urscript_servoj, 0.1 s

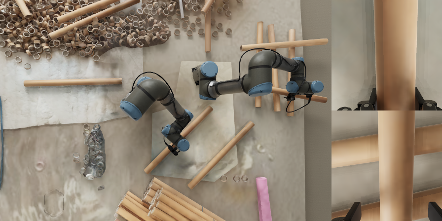R joints -195 -115 -95 -61 91 10, -285 -779 75, 0 0 -100, -91 42 0, 87. L joints 124 -99 -129 -41 92 94, -429 88 13, 1 0 -100, 87 49 1, 47. Camera -211 247 1663, 1 -7 -100, -25 -96 7
servoj([-3.4025, -2.0008, -1.6588, -1.0717, 1.5899, 0.1695]) # right
rq_move(2) # right
servoj([2.1576, -1.7320, -2.2560, -0.7089, 1.5976, 1.6405]) # left
rq_move(119) # left

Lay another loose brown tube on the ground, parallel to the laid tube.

servoj([-3.4027, -2.0190, -1.6758, -1.0386, 1.5901, 0.1710]) # right
rq_move(12) # right
servoj([2.1558, -1.7394, -2.2607, -0.6968, 1.5977, 1.6281]) # left
rq_move(38) # left
